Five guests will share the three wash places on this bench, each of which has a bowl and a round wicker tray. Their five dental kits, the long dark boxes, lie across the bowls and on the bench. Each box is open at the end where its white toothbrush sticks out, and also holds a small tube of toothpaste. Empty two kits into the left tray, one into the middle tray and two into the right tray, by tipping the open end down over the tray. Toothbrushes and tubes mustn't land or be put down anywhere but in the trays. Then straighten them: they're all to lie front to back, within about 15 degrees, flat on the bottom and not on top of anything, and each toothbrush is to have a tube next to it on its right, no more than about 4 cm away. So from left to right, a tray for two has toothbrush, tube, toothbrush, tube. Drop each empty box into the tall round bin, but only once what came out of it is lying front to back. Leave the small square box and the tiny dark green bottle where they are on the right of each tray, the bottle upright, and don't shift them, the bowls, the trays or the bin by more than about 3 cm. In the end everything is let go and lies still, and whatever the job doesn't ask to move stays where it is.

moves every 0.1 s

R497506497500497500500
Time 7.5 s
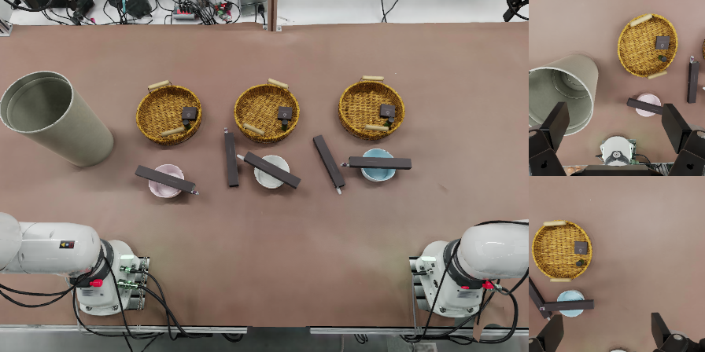C570 R652648398497600495600502493088e640596285 L378644406501600501600499497087e375597289

R493511494500493500500
R483527486501484500500
R474540479502476500500
R464556468502468499492
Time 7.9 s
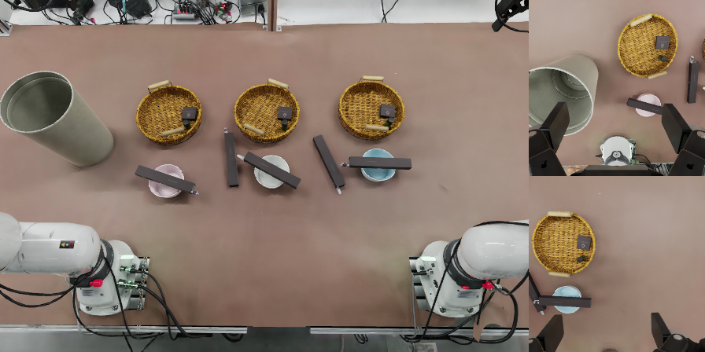C570 R648656397497600494600503509087e640595284 L378644406501600501600499497087e375597289

R457565457503462499492
R455570449504458499489
R456572445504456499500
R458572444505455499493
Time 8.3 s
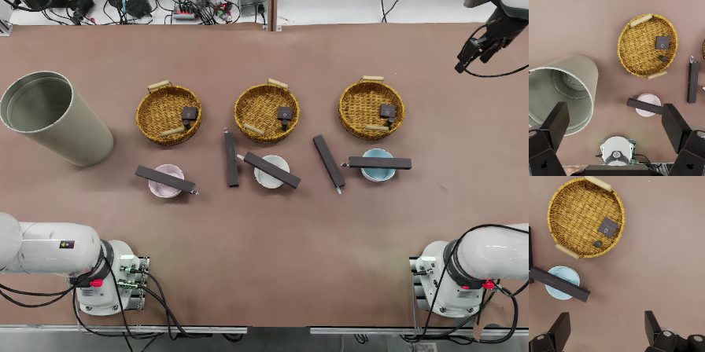C570 R633678388498600493588505548076e639595274 L378644406501600501600499497087e375597289

R460572446505455499500
R460571449505455499492
R460571450505455499500
R460570452505455500492
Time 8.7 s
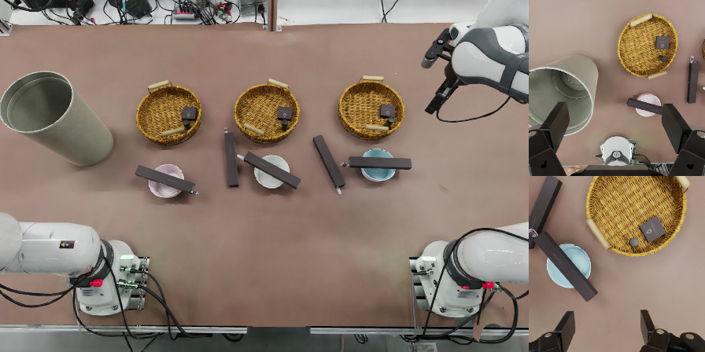C570 R619701375500600495558504581068e640595267 L378644406501600501600499497087e375597289

R460570453505455500500
R462568455504458501493
R463567458504461501500
R467561465503470501500
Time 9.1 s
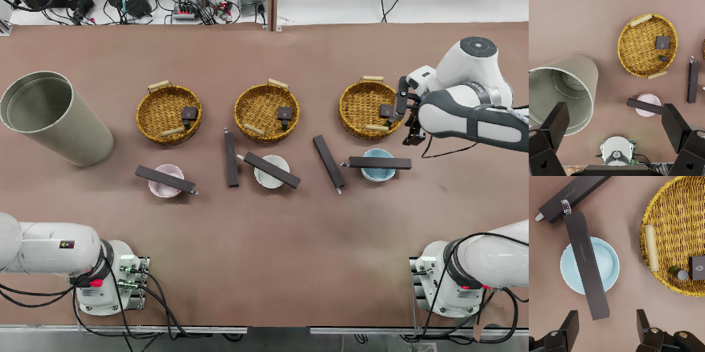C570 R607722362500600498520501598061e640595267 L378644406501600501600499497087e375597289

R471557471502478501500
R478544481501487500500
R484533489500492500500
R490519496500496501500
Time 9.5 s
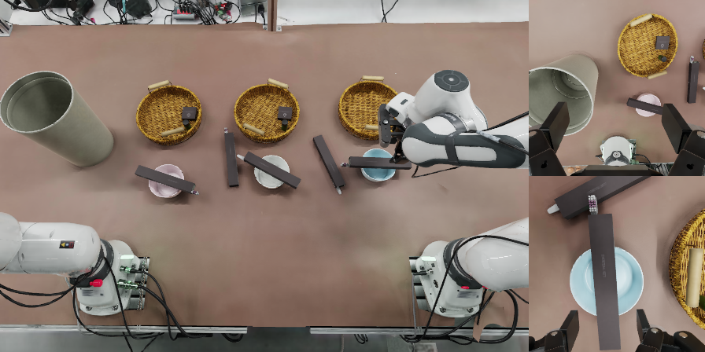C570 R601736356501600499506501600061e637595272 L378644406501600501600499497087e375597289

R494509499
R496503500
R496499500
R496499500
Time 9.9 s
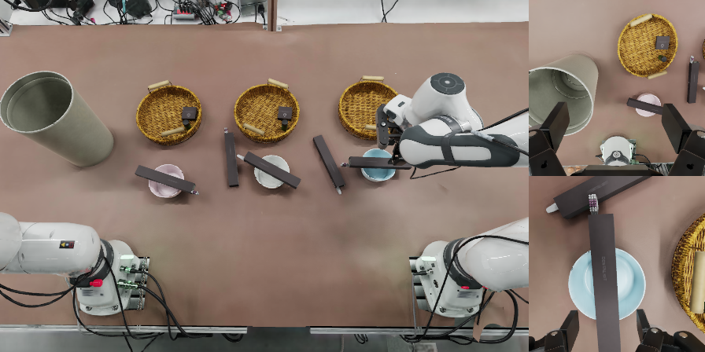C570 R601737356501600499505501600061e636595274 L378644406501600501600499497087e375597289

R496499500
R497499499
R497499499
R498499498
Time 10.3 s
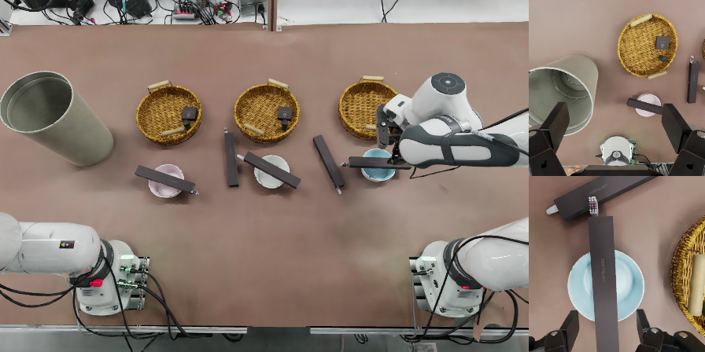C570 R600737356500600500504500600061e636595274 L378644406501600501600499497087e375597289

R499499498
hold
hold
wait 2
R500505499
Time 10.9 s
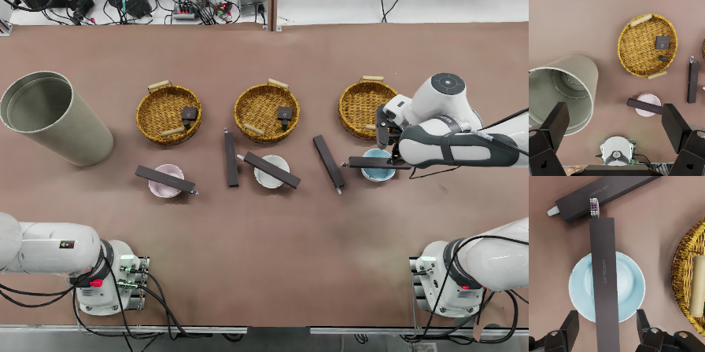C570 R600737356500600499504501600061e636595274 L378644406501600501600499497087e375597289

R500511498
R501525497
R501538496
R500544497
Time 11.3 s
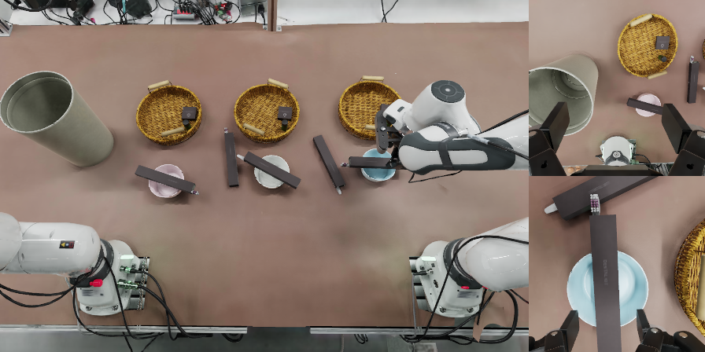C570 R600742355499600502504498600061e635595276 L378644406501600501600499497087e375597289

R500547498
R499538500
R498529502
R498518503
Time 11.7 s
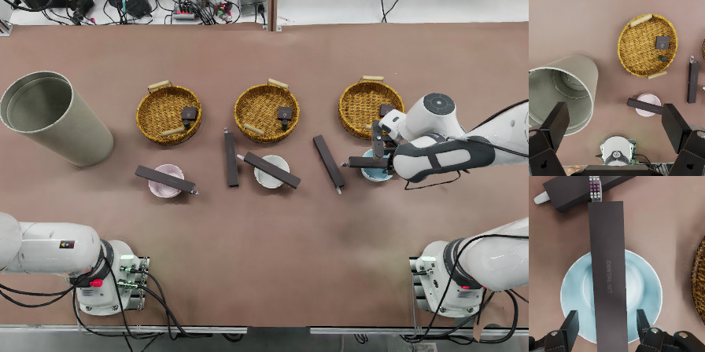C570 R601751353499600501504499600061e631596285 L378644406501600501600499497087e375597289

R497509504
R497504505499500499460
R497502506499500499460
R497502505499500499460
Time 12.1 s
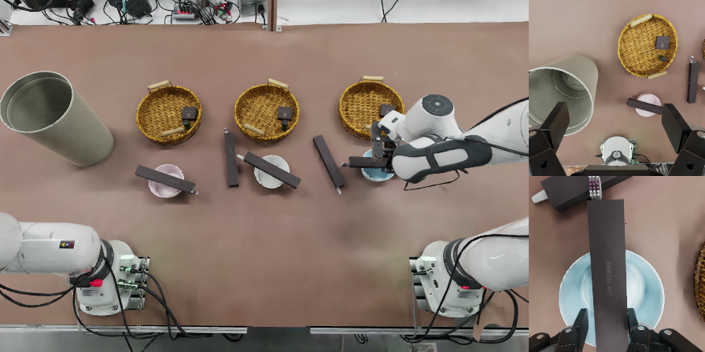C570 R601752354499600501504499600038e631596287 L378644406501600501600499497087e375597289

R497502505499500499460
R498501503499500499466
R499500502498501499466
R500492501499501499466
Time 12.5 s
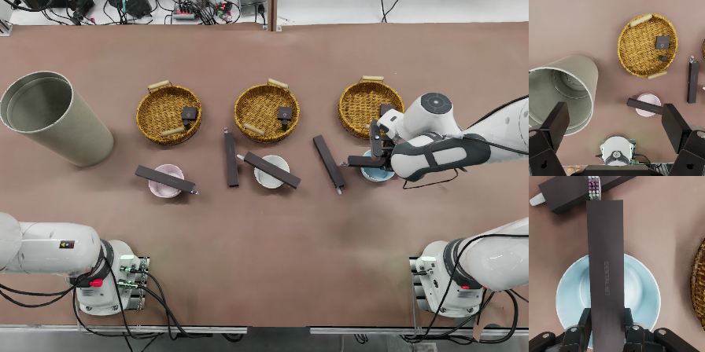C570 R600752354499600500504500600035e630597287 L378644406501600501600499497087e375597289

R500485500
R500467502499503499490
R500451502500505499490
R498441509501514499490
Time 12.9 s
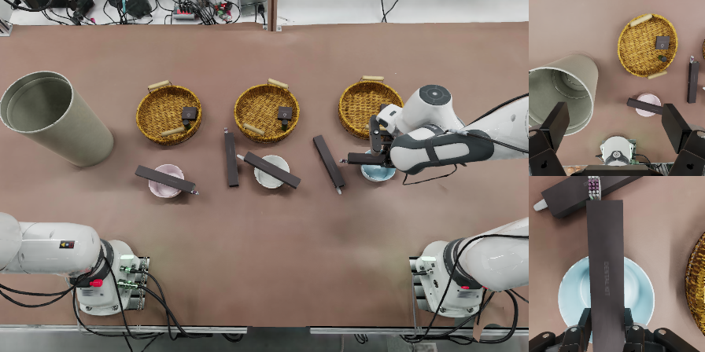C570 R599747356500600498506502600035e632596285 L378644406501600501600499497087e375597289

R497438515502523499490
R495451524502535498490
R494467532501545498490
R493482539500551497490
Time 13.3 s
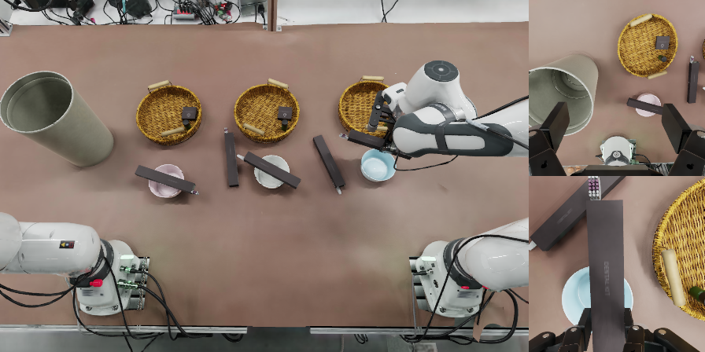C570 R595733363500600500539500592035e634595278 L378644406501600501600499497087e375597289

R493492543498554497490
R491498547497555497490
R490502550496555496490
R490505550494553496490
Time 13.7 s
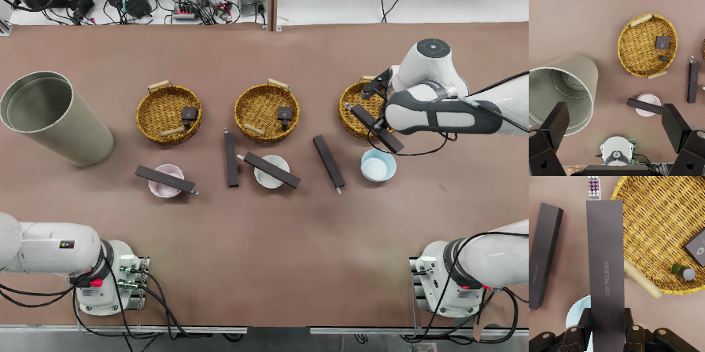C570 R591730374500600498582501557035e631596286 L378644406501600501600499497087e375597289

R491506548493551496490
R494508543492545496490
R495509539492540496490
R498508530493530498490
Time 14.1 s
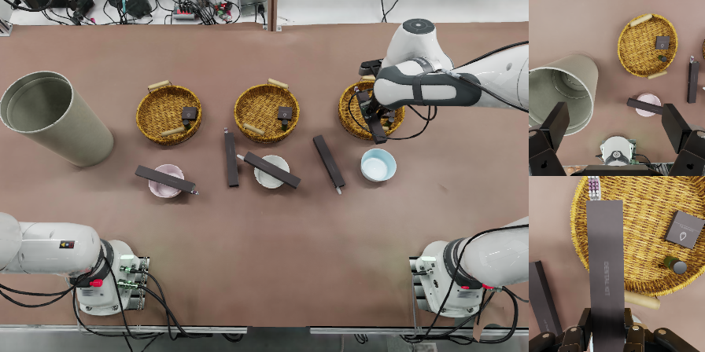C570 R588732385501600491599501517035e627600299 L378644406501600501600499497087e375597289

R499506523494523499490
R502503514496514499490
R505500508497509499490
R505498504498506500490
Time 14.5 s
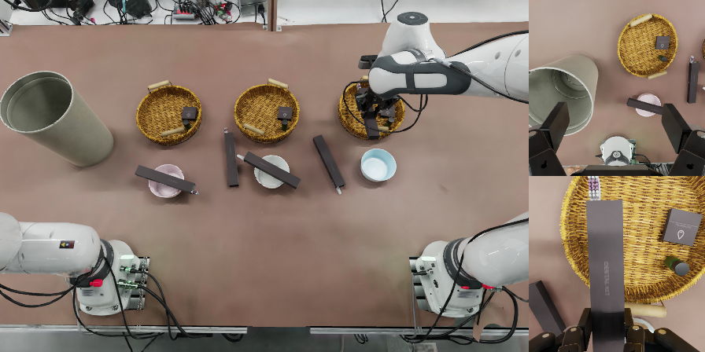C570 R586734389500599487600500504035e626603305 L378644406501600501600499497087e375597289

R506497503499504500490
R507498503499504500490
R507498503499503500490
R506498502499503500490
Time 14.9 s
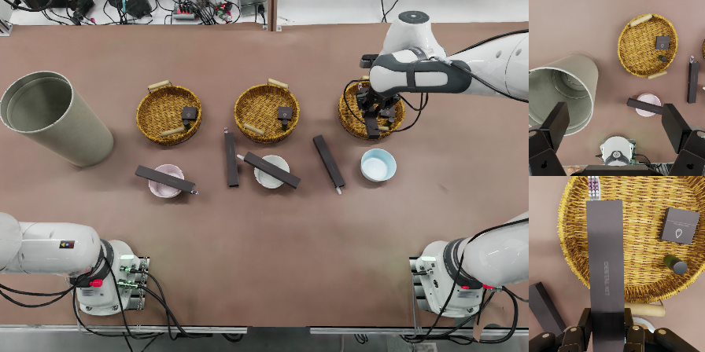C570 R587734389500599487600500502035e626603305 L378644406501600501600499497087e375597289

R504498502
R502499501
hold
hold
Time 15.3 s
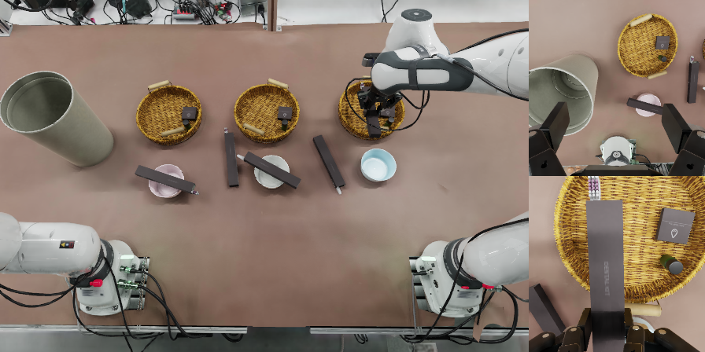C570 R588733390500599486600500501035e626603305 L378644406501600501600499497087e375597289

hold
R499503499499499500490
R499506499497499500490
R498512500493499500490
R498518502490498500490
R498522508487497500490
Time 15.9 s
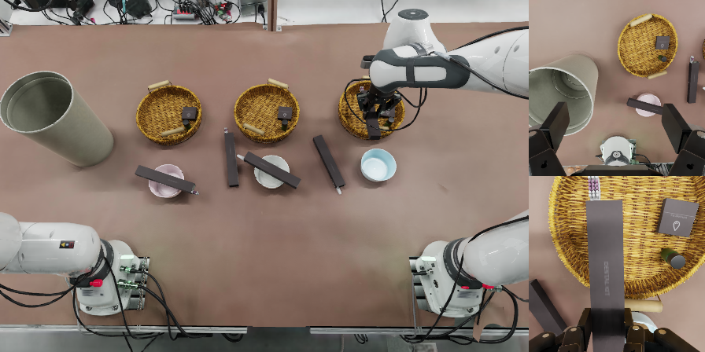C570 R588734388500598481600500500035e626604307 L378644406501600501600499497087e375597289

R498523514486497501490
R498521520485497501490
R498519525485497502490
R498516526486498502490
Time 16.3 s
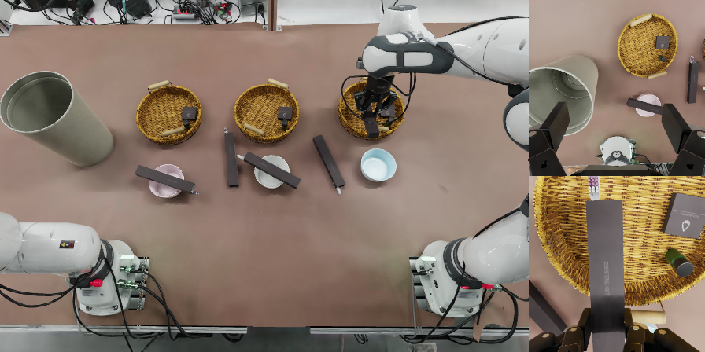C570 R588740391501594465600499501035e624612320 L378644406501600501600499497087e375597289

R498514526487498502490
R498511521490498502490
R498508516493497501490
R499505510497497501490
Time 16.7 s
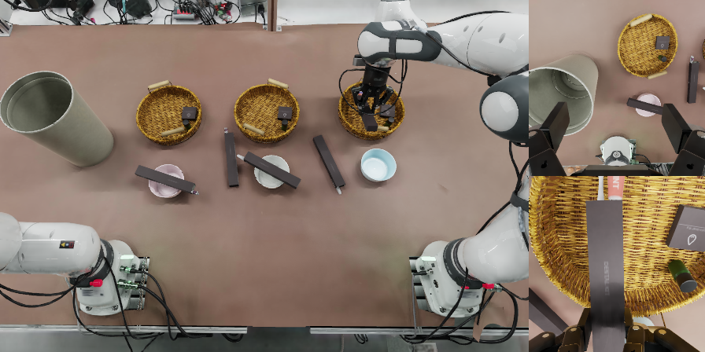C570 R588743396500590456600500500035e623621329 L378644406501600501600499497087e375597289

R499502505499497501490
R500497497
R501493491
R501488481500498501490
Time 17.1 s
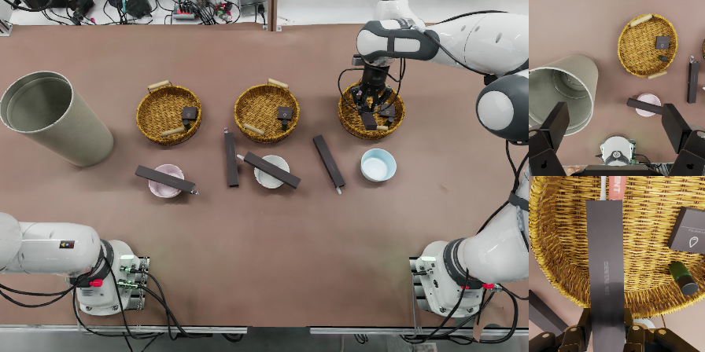C570 R587743397500589455600500500035e622622330 L378644406501600501600499497087e375597289

R501483472
R502478464499498501490
R503475458
R504473456
